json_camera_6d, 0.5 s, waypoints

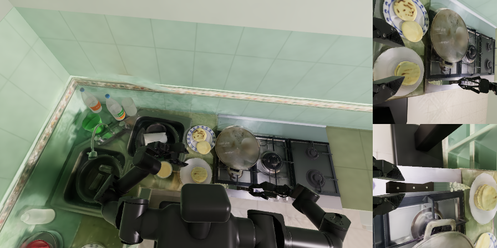R 423 432 1245, -58 25 77, 16 -89 42, 25. L 1 205 1126, 63 36 69, -6 91 -41, 60. Camera 1353, 2 -42 -91
{"right": {"position": [0.423, 0.432, 1.245], "rotation": [-0.796, -0.367, -0.482, 0.160, -0.895, 0.417], "gripper": 0.025}, "left": {"position": [0.001, 0.205, 1.126], "rotation": [0.774, -0.216, -0.595, -0.063, 0.909, -0.412], "gripper": 0.060}}

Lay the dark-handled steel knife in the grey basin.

{"right": {"position": [0.354, 0.375, 1.192], "rotation": [-0.799, -0.361, -0.480, 0.153, -0.895, 0.418], "gripper": 0.000}, "left": {"position": [0.001, 0.206, 1.127], "rotation": [0.772, -0.221, -0.597, -0.061, 0.908, -0.415], "gripper": 0.060}}
